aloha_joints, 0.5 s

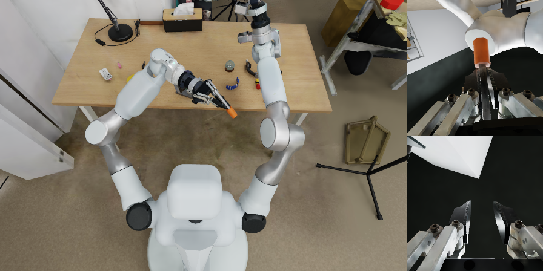R joints -95 -78 44 53 47 -14 65, 642 -165 558, 31 31 90, -92 33 20, 30. L joints 127 62 -135 -72 76 -23 -77, 293 -99 297, -64 -77 1, 76 -63 14, 8. Camera -131 -18 877, 48 -1 -88, 0 -100 1
[2.220, 1.091, -2.349, -1.253, 1.322, -0.400, -1.349, 0.08, -1.661, -1.365, 0.764, 0.932, 0.817, -0.237, 1.141, 0.30]

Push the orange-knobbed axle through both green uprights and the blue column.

[2.137, 1.056, -2.281, -1.209, 1.531, -0.346, -1.339, 0.00, -1.719, -1.373, 0.774, 0.840, 0.617, -0.343, 1.266, 0.30]
